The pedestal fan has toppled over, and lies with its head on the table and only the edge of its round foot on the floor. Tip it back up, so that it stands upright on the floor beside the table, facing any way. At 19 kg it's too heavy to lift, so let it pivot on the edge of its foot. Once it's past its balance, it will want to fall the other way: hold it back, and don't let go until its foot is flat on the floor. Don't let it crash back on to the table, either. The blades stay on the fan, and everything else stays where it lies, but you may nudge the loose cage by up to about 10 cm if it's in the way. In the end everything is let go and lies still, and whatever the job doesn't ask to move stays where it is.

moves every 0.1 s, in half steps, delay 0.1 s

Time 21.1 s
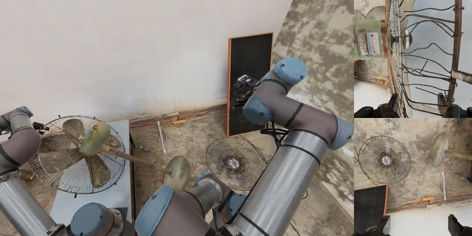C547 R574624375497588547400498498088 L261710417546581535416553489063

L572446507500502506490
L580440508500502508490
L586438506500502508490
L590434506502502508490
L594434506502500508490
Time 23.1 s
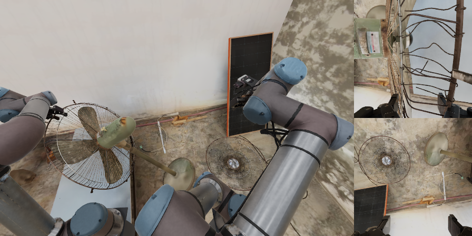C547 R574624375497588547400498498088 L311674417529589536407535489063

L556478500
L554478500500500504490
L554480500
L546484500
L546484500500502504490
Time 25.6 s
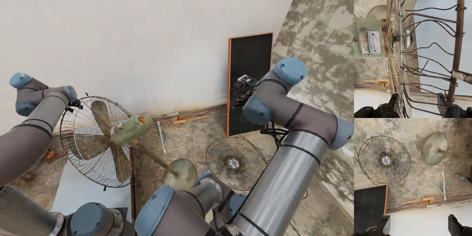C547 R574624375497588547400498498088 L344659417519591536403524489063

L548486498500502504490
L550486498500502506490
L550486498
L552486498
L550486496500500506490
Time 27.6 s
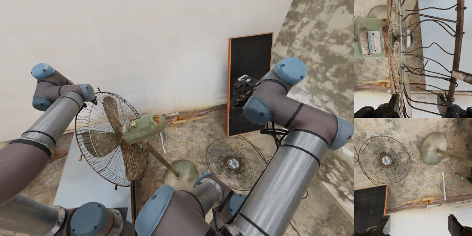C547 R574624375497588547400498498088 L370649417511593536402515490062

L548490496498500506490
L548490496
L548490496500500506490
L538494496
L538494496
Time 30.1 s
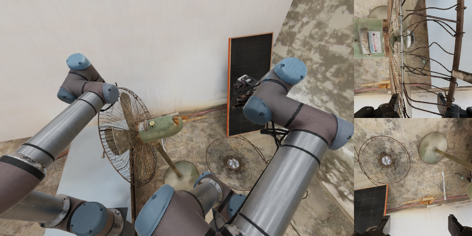C547 R574624375497588547400498498088 L404641416501593536401504491062

L544494498500498506490
L544494498500498506490
L544494498500498506490
L544494498500498506490
L544494498500498506490
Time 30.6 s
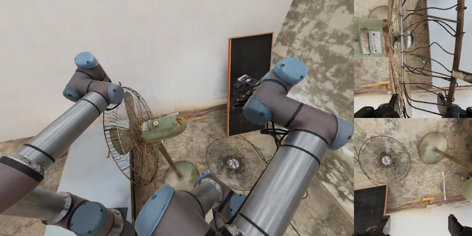C547 R574624375497588547400498498088 L411640416498593536400502490062

L534494498
L534494498500500506490
L534494498500500506490
L538494500500500506490
L540494500500500506490
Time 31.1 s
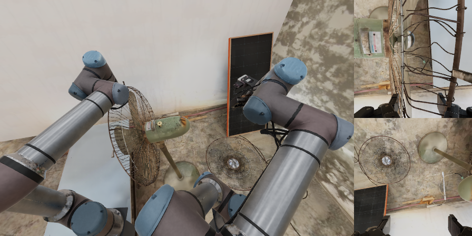C547 R574624375497588547400498498088 L417639416497593536400500490062

L542496500500498506490
L542496500502498506490
L544496500502498508490
L544496500502498508490
L534496500500498506490
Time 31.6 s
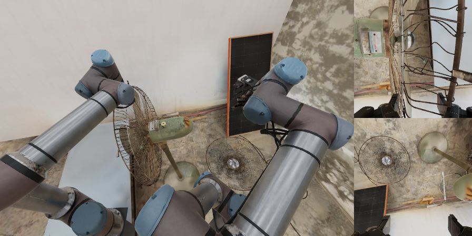C547 R574624375497588547400498498088 L425638415494593536400498491062

L532498499500498506490
L532498499500498506490
L536498500500498506490
L540498500502498506490
L540498500502500506490
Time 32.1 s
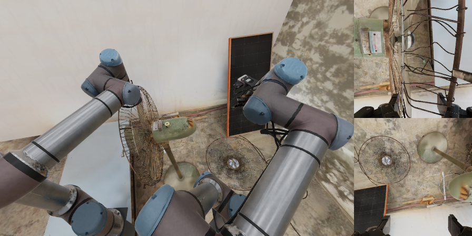C547 R574624375497588547400498498088 L431637415492593536401496490062

L542498500502500508490
L542496500500500508490
L542496500500498508490
L532498499500498506490
L532498499500498506490
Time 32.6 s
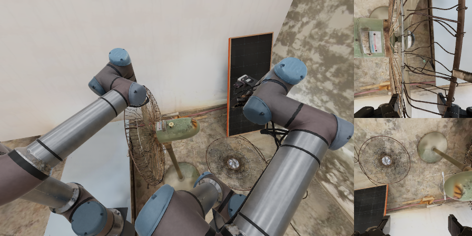C547 R574624375497588547400498498088 L439637415490593536401493491062

L532498501502498506490
L536498502502498506490
L538498502502498506490
L540498502502498508490
L540498500502498508490
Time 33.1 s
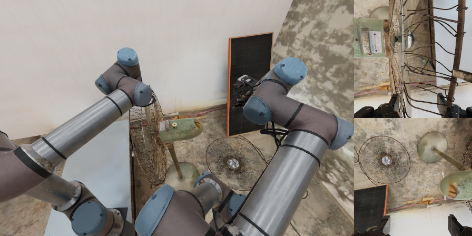C547 R574624375497588547400498498088 L445637415488593536401491490062

L540498500500498508490
L540498500500498508490
L530498501500498506490
L530500501502500506490
L532500501502500506490
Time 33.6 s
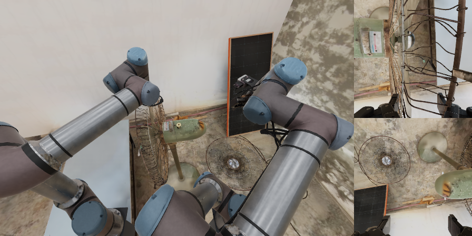C547 R574624375497588547400498498088 L452636415486592536401489490062

L534500502502500506490
L538500502502500506490
L540500500502498508490
L540500500502498508490
L540500500500498508490
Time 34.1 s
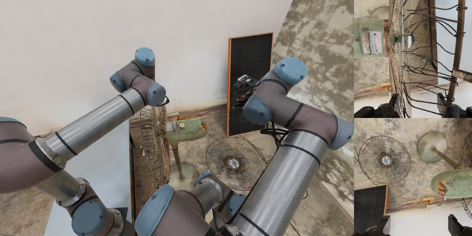C547 R574624375497588547400498498088 L459636415484592536401487491062

L540500502500498508490
L530500501500498506490
L530500501502498506490
L530500501502500506490
L534500502502500506490
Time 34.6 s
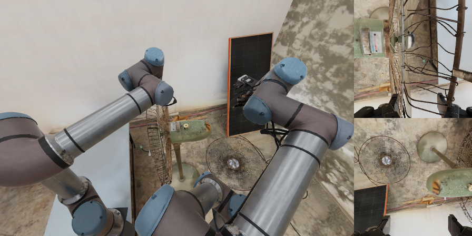C547 R574624375497588547400498498088 L465636415482592536402484490062

L536502502502500508490
L538502502502498508490
L538502502502498508490
L538502502502498508490
L538502502502498508490
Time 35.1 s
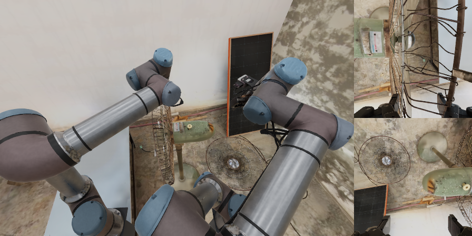C547 R574624375497588547400498498088 L473637414480591536402482490062

L530500501502498506490
L528500501502498506490
L524500501500500506490
L524500503500500506490
L524500503500500506490
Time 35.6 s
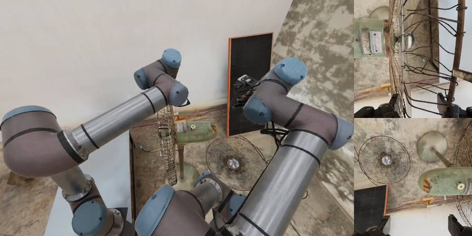C547 R574624375497588547400498498088 L479637414478591536402480490062

L520500503502500506490
L518500503502498506490
L516500503502498506490
L512500505502498506490
L510498506
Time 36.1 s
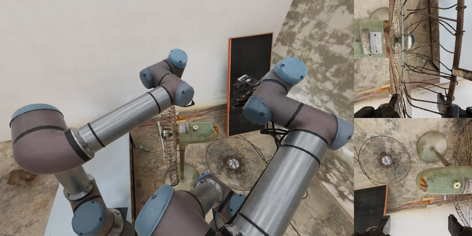C547 R574624375497588547400498498088 L483637414477591535403479491062

L508498506
L506498506
L504498504
L506498504
L504498504
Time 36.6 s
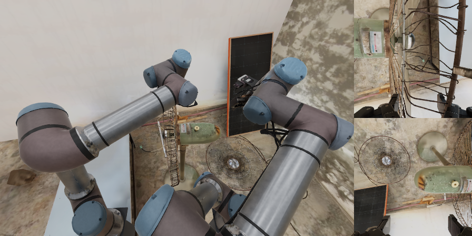C547 R574624375497588547400498498088 L485638414475590535403477491062

L506496506
L508496508
L512496507
L512498507504498502490
L510500504
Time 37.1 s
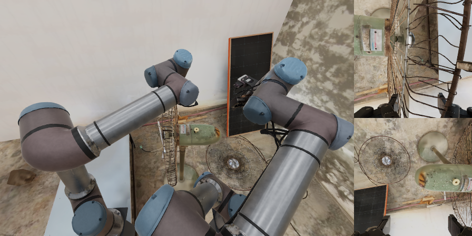C547 R574624375497588547400498498088 L486638414474590535403476490063

L512502503
L512504503
L512504501
L514504501
L514504501
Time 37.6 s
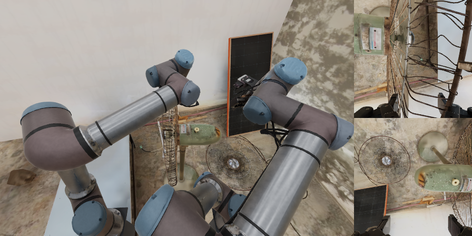C547 R574624375497588547400498498088 L486637415473589536404476489064

L516504499
L516506499
L516506499
L514506497
L512506497
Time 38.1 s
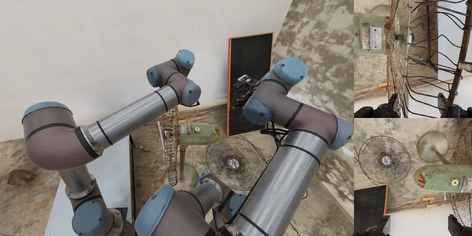C547 R574624375497588547400498498088 L487637415473589536404476489064

L510506496
L510506496
L500500500
hold
L498498500
L496498498
L496498498
L496496498
L496496496
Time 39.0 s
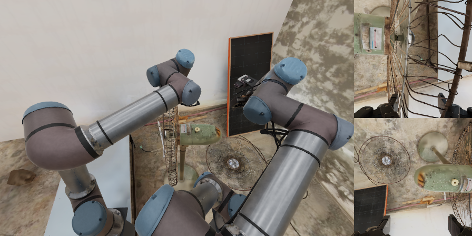C547 R574624375497588547400498498088 L487637415473590536404476489063

L494496496
L494496496
L494496496
L494496496
L494496498
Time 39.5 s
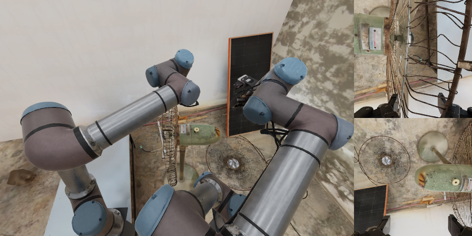C547 R574624375497588547400498498088 L486637415473590535404475489064

L494496498
L494496498
L496496500
L496496500
L496496500
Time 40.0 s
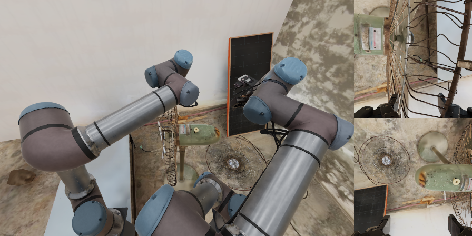C547 R574624375497588547400498498088 L485637414474590536404476490063

L496496500
L496496500
L496496500
L496496500
L496496500
L496496500502498500525
L496496500502498500525
L496496500502498500525
